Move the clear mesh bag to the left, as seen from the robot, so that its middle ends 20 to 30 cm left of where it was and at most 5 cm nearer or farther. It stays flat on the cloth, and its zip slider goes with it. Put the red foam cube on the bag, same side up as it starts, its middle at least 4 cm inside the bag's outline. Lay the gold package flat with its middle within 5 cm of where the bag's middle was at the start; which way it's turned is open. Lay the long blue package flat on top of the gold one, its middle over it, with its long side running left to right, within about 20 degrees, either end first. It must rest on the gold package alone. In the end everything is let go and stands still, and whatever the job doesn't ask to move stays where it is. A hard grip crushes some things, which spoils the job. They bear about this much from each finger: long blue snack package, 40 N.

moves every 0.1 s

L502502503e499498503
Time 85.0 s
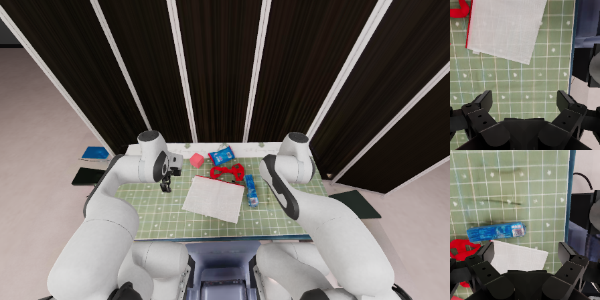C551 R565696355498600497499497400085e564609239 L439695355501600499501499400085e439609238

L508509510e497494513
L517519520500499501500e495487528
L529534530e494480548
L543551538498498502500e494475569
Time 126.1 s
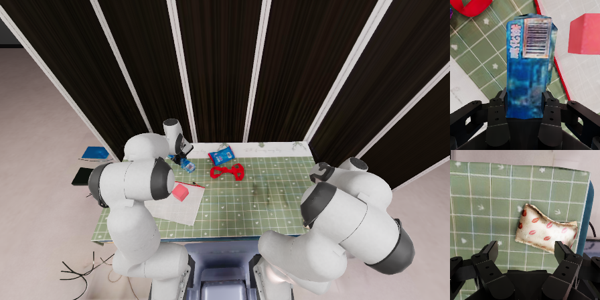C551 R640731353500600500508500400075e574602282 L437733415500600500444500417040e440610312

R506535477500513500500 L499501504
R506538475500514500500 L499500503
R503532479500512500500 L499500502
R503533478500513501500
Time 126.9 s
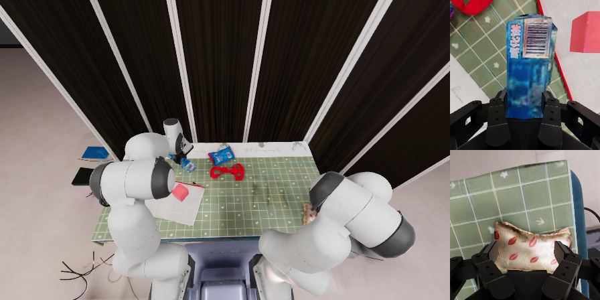C551 R645750341501600499483499402075e583605291 L437733416500600500444500417040e440610313

R500539489501508501500
R499541492501505501500
R498536495
R498531498
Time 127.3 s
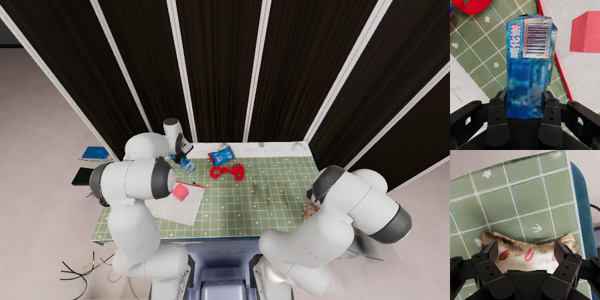C551 R645761339501600499476500403075e589608298 L437733416500600500444500417040e440610313

R498524499
R500520501
R496513501
R491511500
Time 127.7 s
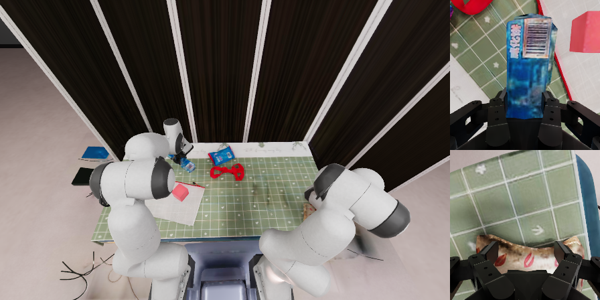C551 R645765339501600500476500403075e591610301 L437733416500600500444500417040e440610313

R479508503
R466506505
R454506507
R445505508
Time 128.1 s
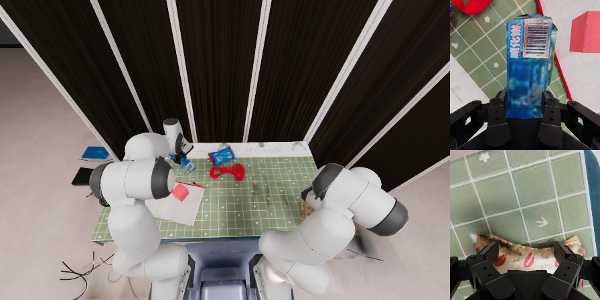C551 R641765341502600501477501403075e590610302 L437733416500600500444500417040e440610313

R438504507
R435503506
R434502504
R435501503
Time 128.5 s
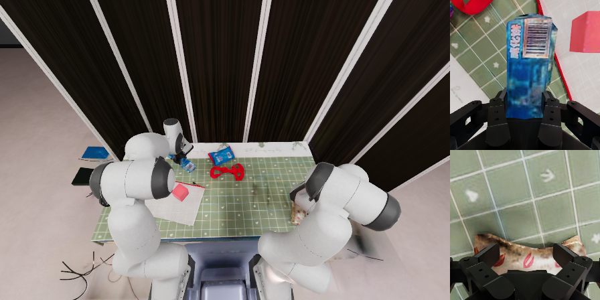C551 R626766345501600501477501403075e585609303 L437733416500600500444500417040e440610313

R450500500
R452499500499499501500
R452498500
R457497499
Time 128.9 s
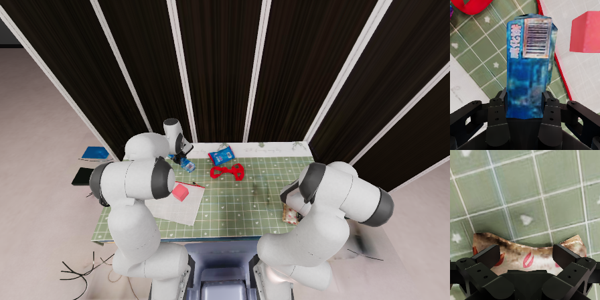C551 R614767348501600500478500403075e581608304 L437733416500600500444500417040e440610313

R453497500
R450497500
R454497500
R451497500
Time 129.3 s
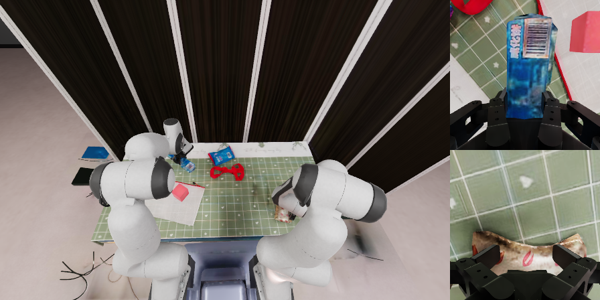C551 R602767350501600500478500402075e576607304 L437733416500600500444500417040e440610313

R449498501500498501500
R453498499
R451498499
R450498499
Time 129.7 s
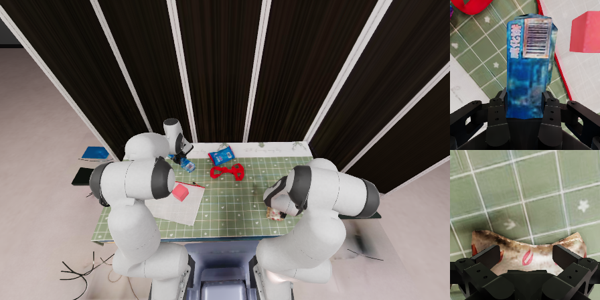C551 R589767353500600500479500402075e572607305 L437733416500600500444500417040e440610313

R454498498
R452499499
R451499499
R458499498
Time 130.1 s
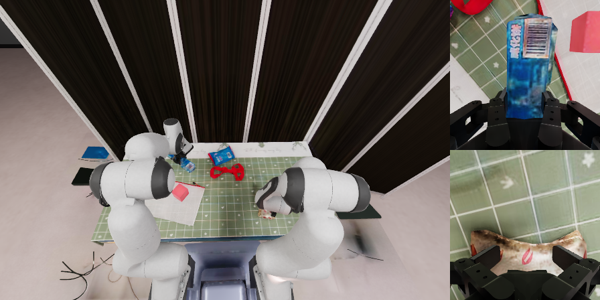C551 R576767355500600500479500402075e567607305 L437733416500600500444500417040e440610313

R456499498
R455500498499499500500
R462500497
R459500499
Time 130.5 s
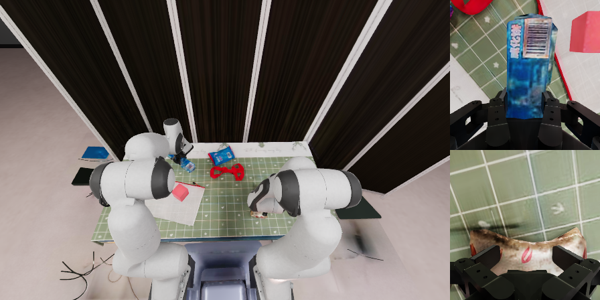C551 R564767356500600500480500402075e563607305 L437733416500600500444500417040e440610313

R457500501
R464500501
R461501502
R458502503499500500500
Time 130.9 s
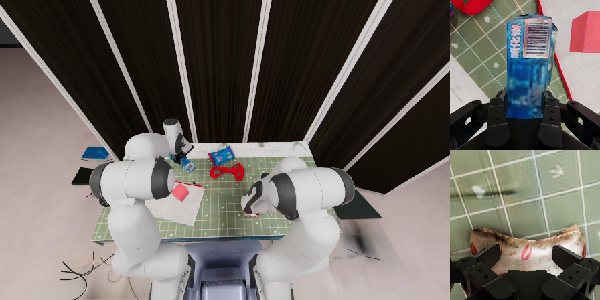C551 R553767358499600502480501402075e559607305 L437733416500600500444500417040e440610313

R467502501
R463504502498501499500
R460505503497502499500
R469506501497501499500
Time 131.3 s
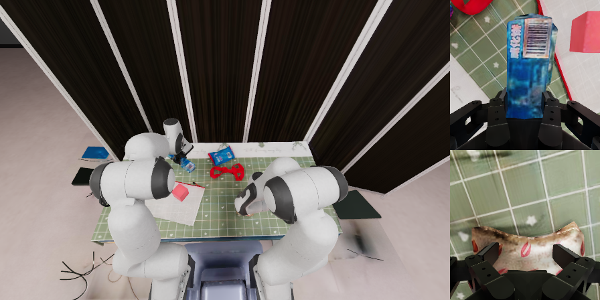C551 R542765360499600503478503402075e555607304 L437733416500600500444500417040e440610313

R467507503497501499500
R465509504496502499500
R460509505496503499500
R455510507497503499500
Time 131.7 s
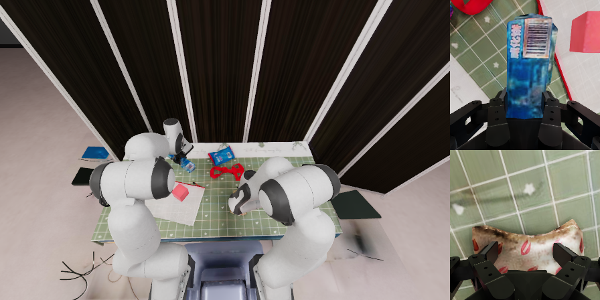C551 R532765362499600502476502403075e552608305 L437733416500600500444500417040e440610313

R453510507497504499500
R453510507497504498500
R455511508497505498500
R456511509497506498500
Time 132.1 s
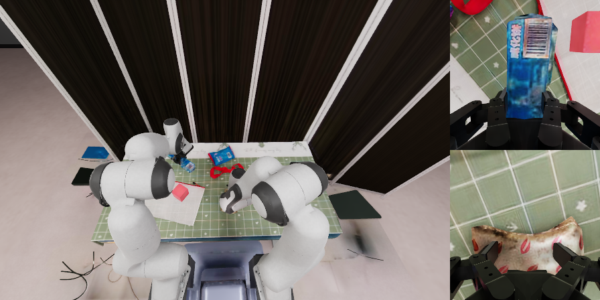C551 R517765364498600502471502404075e546610306 L437733416500600500444500417040e440610313

R459511511497506498500
R461511512497507498500
R462511514497507498500
R462510515498508498500
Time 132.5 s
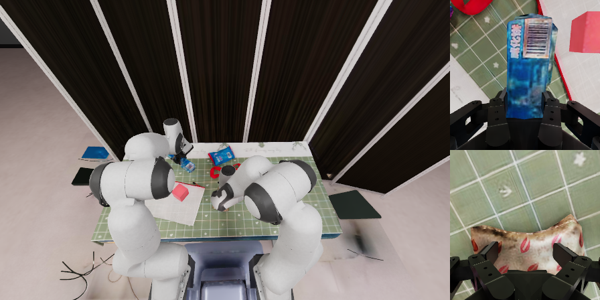C551 R505765368498600501464501407075e541612308 L437733416500600500444500417040e440610313

R465510514498508498500
R468510513498508498500
R476509510498506498500
R483508508498504498500
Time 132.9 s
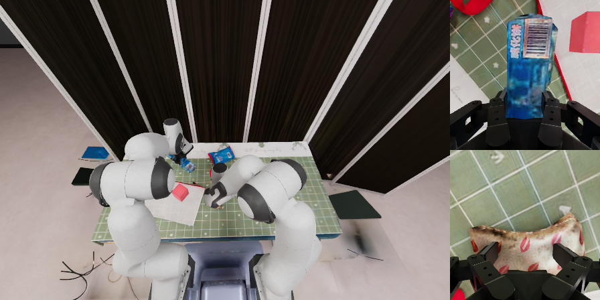C551 R496765371499600501458501409075e537614310 L437733416500600500444500417040e440610313

R491508504498502498500
R495508502
R498486500
R500463500
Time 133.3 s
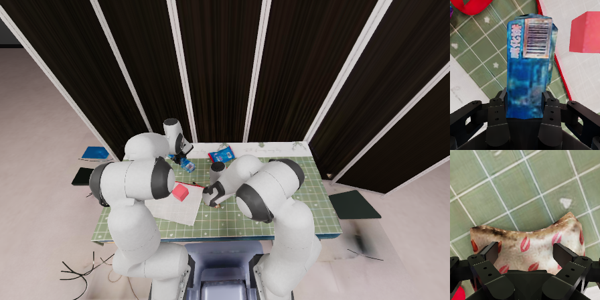C551 R495765372499600500457500410075e537614310 L437733416500600500444500417040e440610313

R513446503
R526434506
R543434508
R555439508
